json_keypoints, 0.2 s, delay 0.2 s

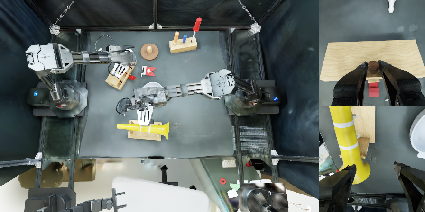R -115 17 159, -14 -19 -97, 99 -9 -12, 59. L 152 189 88, 21 42 -88, 89 -46 -1, 16. Camera -266 -8 1058, 21 -1 -98, -1 -100 1
{"right": {"points": [-97.8, 40.2, 276.0, -153.7, 21.2, 164.3, -75.5, 13.8, 154.5]}, "left": {"points": [126.8, 138.5, 194.2, 167.6, 181.3, 88.2, 135.9, 197.7, 88.6]}}

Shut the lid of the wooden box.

{"right": {"points": [-144.6, 48.4, 262.4, -202.8, 36.9, 150.8, -124.4, 28.8, 139.2]}, "left": {"points": [116.2, 108.7, 173.4, 159.8, 172.0, 80.7, 142.1, 181.3, 80.9]}}
